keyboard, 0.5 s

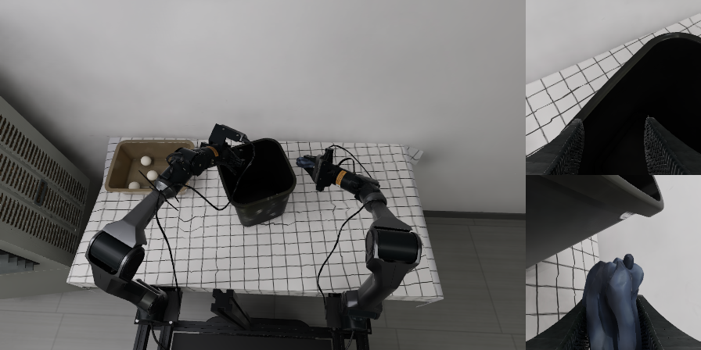R 140 832 526, -68 35 65, 14 -81 58, 28. L -96 762 523, 40 69 60, 86 -6 -50, 41. Camera 1026, -1 87 50, 100 1 0

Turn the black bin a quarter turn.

R> x28 L> a25 f1 s35 q26 j1
